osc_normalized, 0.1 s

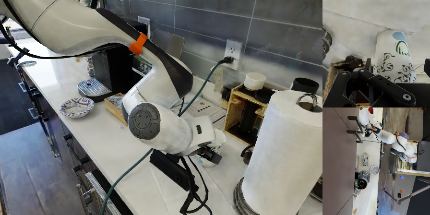R 666 -276 70, 70 9 -71, -13 99 0, 87. Camera 255 -579 553, 52 66 -55, 79 -61 1

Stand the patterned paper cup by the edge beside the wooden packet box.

[0.018, 0.003, -0.005, 0.000, 0.000, 0.000, -0.99]
